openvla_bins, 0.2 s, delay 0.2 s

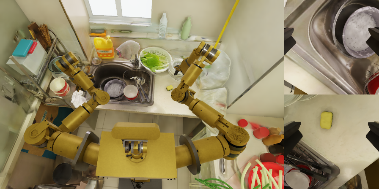R 266 -106 1171, -7 35 93, 53 81 -26, 83. L -406 -64 1267, 13 26 96, 70 -71 10, 90. Camera 1359, -1 -47 -88

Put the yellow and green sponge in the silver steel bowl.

114 129 148 125 128 132 180 139 121 147 135 140 147 216
